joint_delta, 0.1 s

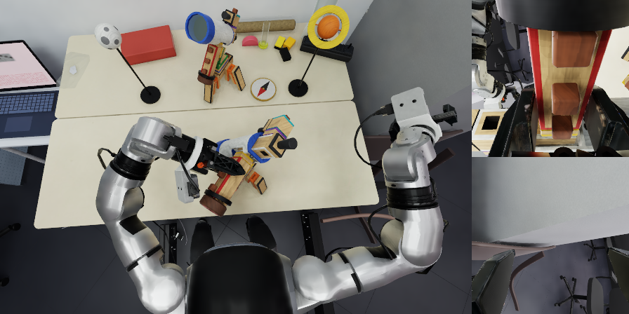R joints -75 -91 50 13 35 64 11, 340 -443 269, 65 -63 -43, -6 -60 80, 75. L joints -97 49 -52 21 -45 -65 -85, 220 -4 295, -29 -80 -52, 22 48 -85, 31. Camera 138 0 703, 27 -1 -96, -5 -100 0

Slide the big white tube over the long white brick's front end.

R520481474503563478520501 L466473466534515472460488
